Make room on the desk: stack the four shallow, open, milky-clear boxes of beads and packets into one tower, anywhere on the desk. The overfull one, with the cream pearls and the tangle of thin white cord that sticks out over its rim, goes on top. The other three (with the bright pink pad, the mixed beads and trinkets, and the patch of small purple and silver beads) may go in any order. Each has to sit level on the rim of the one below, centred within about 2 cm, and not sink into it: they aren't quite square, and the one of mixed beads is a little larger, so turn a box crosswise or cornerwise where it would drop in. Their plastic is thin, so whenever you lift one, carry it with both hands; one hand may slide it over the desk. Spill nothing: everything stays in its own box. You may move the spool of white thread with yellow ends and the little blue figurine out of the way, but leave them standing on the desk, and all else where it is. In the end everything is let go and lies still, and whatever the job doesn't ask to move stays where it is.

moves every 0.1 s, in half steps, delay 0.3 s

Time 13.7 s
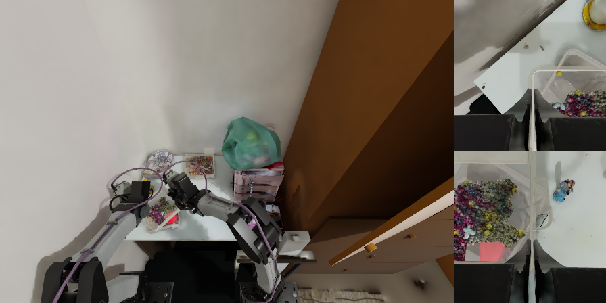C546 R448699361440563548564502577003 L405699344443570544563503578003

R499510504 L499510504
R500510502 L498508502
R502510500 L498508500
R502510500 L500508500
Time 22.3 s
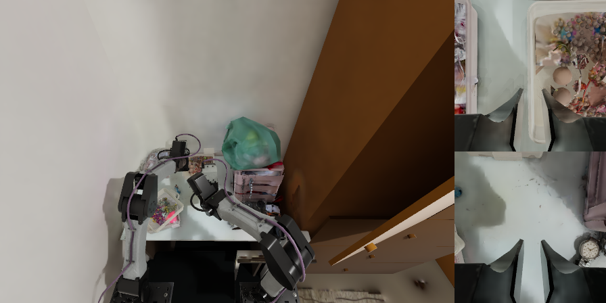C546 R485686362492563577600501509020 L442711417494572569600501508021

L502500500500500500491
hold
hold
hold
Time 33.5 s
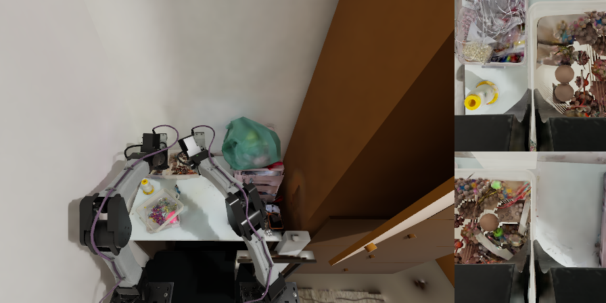C546 R471681399496564576600501505003 L427682394495571570600501506003

R452494378504508499498 L449496383500506500499
R456498375504508497498 L451502382498508500498
R462504372502510498498 L457508381498510498498
R471508379499510496498 L466512388496510499498
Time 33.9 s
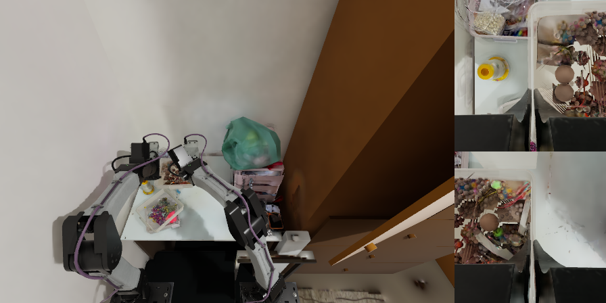C546 R464680386495564577600502506003 L420680380494571570600501507003

R475512382497510496498 L471516391493510497498
R483516395497510494498 L479520404493510497498
R489520403497510494498 L484526411491510495498
R498536421497508494498 L493540428491510495498
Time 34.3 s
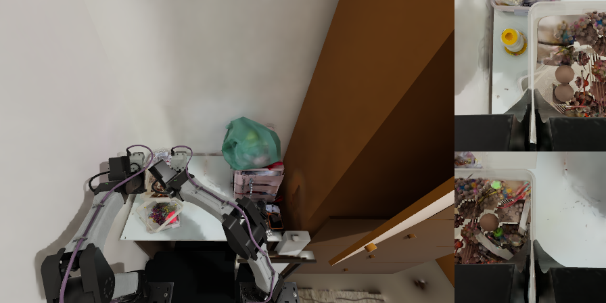C546 R455678369495562578600503505003 L411679364494570571600502507003

R504548437499508494498 L499554441493508495498
R511554454499506494498 L508560458493508493498
R513550470501506494498 L510558474495506495498
R512530484505504495498 L508534487499506496499
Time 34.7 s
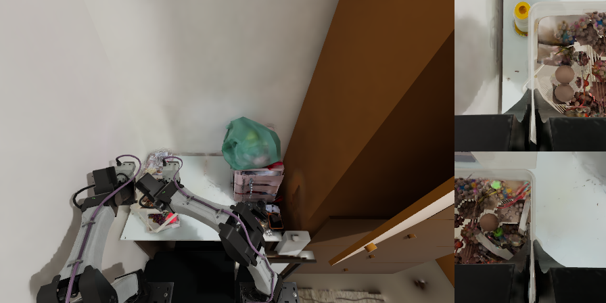C546 R450680358496563577600503503003 L406680353494570571600503505003

R508518487505504495498 L505520491
R506508489506504497498 L505512493
R508508487505502495498 L505512491
R508508487505502495498 L504512489
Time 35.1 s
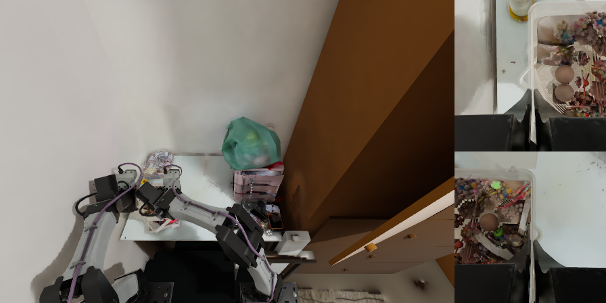C546 R450686354497565576600502502003 L407687350496572569600502504003

R508510487503502495498 L506514489
R510506488503502495498 L506512489
R509502493 L505506491
R508498497 L503502493
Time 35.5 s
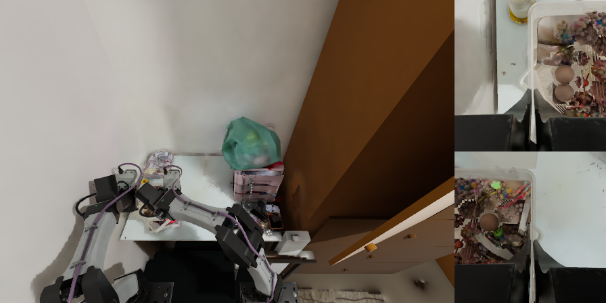C546 R450687354498564577600502501003 L407687350497572570600502503003

R506498499 L501500496
R506502499 L501502496
R504502499 L501504496
R504502499 L501504496
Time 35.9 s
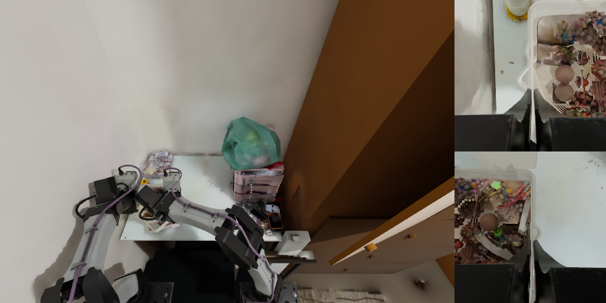C546 R451687353499563578600502500003 L407688349498571570600501502003

R502502500 L501504496
R502504498 L501504496
R502502498 L501504496
R502504498 L499504496
L499504496
L499504496
L501504496
L501504496
L500502498
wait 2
R500510498 L500510498
R498520498 L498518498
R498528498 L498528498
R494530503 L495526505
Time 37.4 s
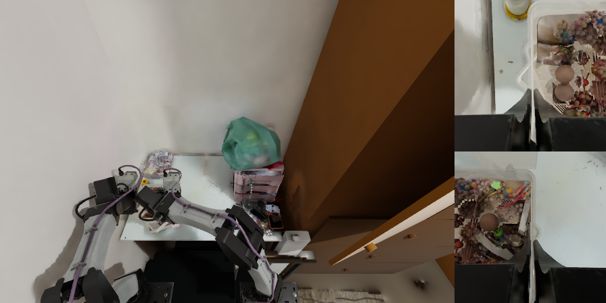C546 R451687352499563578600501500003 L408688349499572570600500502003

R493526507 L492520511
R492522511 L490514514505500505499
R490518512 L490510516505500505499
R490516512 L488508516505500505499
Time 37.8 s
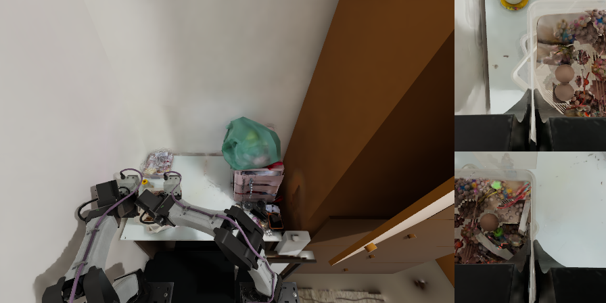C546 R452691351500564577600499501003 L409693347500574568600498502003

R490512512 L488504516505500505499
R490510512 L488504516505500505499
R490510512 L488502516505500505499
R490510512 L488502516505500505499
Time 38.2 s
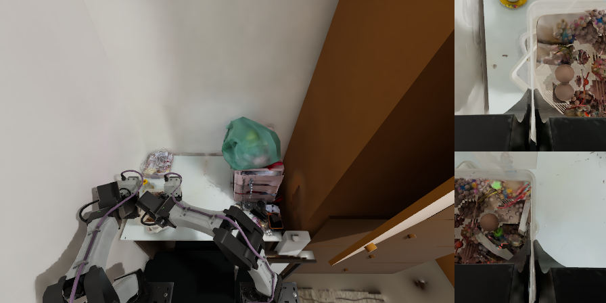C546 R452692351499564577600499502003 L409694347500574568600498502003

R492510511 L488502516505500505499
R492510511 L490502514505500503499
R491508509 L492502511
R495506505 L493502507
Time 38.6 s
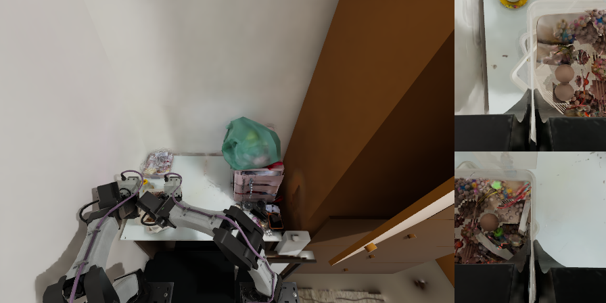C546 R452693351499563577600499501003 L408694347500573568600499502003

R496506503 L497502505
R498506500
R500504498
R500504498
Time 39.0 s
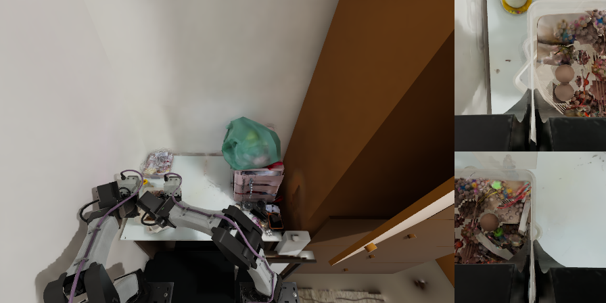C546 R451693352499562578600501501003 L407694349499572569600500502003

R500504498
R500504498
R500504498
R500504498
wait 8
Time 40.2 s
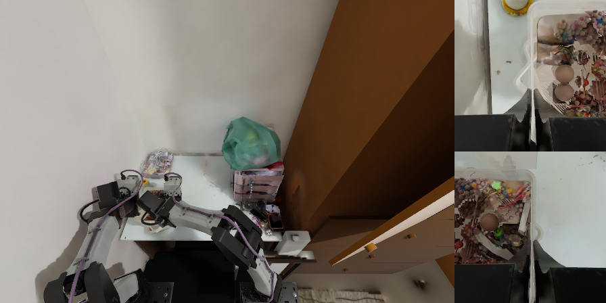C546 R451693352499562578600501501003 L407695349499572570600500502002

hold
R504502497498500498529 L498502498498500500530
R506502497500500498529 L495500497498500500530
R508498499500500500522 L492498499500498500522
R506494499 L492488503
R504488497 L497482505
R501484496 L501476506
R501466496 L505456505
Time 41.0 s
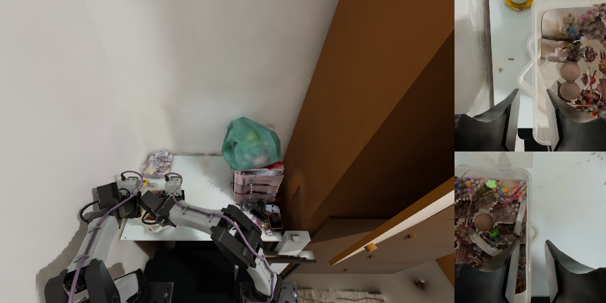C546 R452694353501563577600499500031 L406696348498573568600502501031

R499448496 L505438505
R499422496 L503406508506498497500
R498400500503498508500 L502378512508498497500
R519416503503496508500 L509376517508498497500
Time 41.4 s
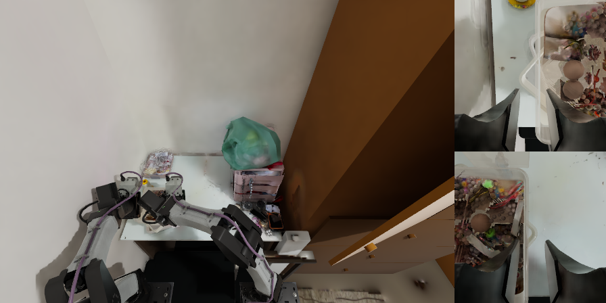C546 R453694352502564577600497500031 L405696347498574567600501501031

R539434506503496506500 L515390516506498497500
R573456513505492505494 L532424535
R592470518505490503494 L544452560499498494500
R599478523505486507492 L560468596499498492500
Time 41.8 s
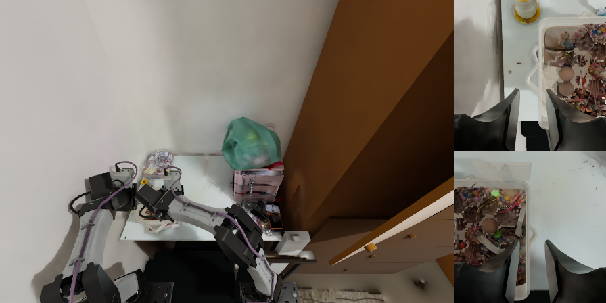C546 R454686354501564577600499499031 L404681351497572570600503502031

R588472533510484513500 L561468618503494491500
R574470533512480514495 L558460637509490493500
R560468531512480514500 L556454649515488496500
R535466527514480514500 L551462654517488495500
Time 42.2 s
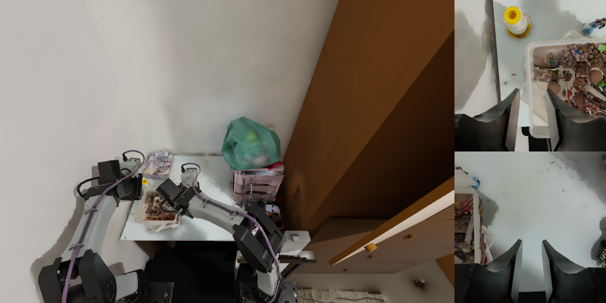C546 R474688357504567574600495499021 L411681362500576565600503497031

R522466521514482512500 L549474654517488495500
R500466512514484512500 L540494650517488493492
R489466508514486512500 L535510644517490493492
R483464505514488512500 L531518631517490493491
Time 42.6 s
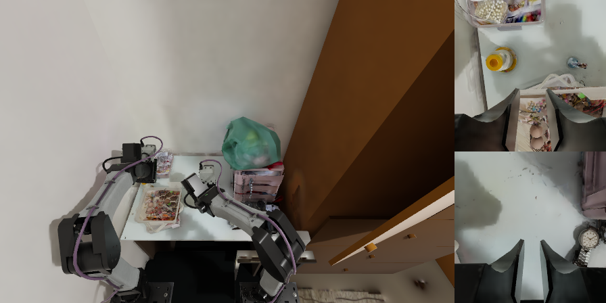C546 R485689361501568574600496502019 L418683380500577564600503497031

R486464502514490512500 L529518621517492493495
R488464502514492512500 L528516603517494493495
R488464504514494512500 L526516589519494493500
R489466506512496510500 L524512565519494493500
